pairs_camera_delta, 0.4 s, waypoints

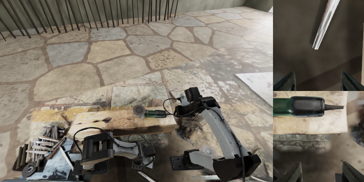R 273 150 722, -19 39 90, 98 7 18, 47. L 11 500 745, 4 80 60, -15 60 -79, 54. Camera 1002, 2 -65 -76

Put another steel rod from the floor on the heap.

R: position x=+0 y=+0 z=+0 rotation rx=+0.0 ry=-0.1 rz=-0.1 grip=+1 | L: position x=+54 y=+63 z=+1 rotation rx=+1.1 ry=+19.9 rz=+9.6 grip=+1
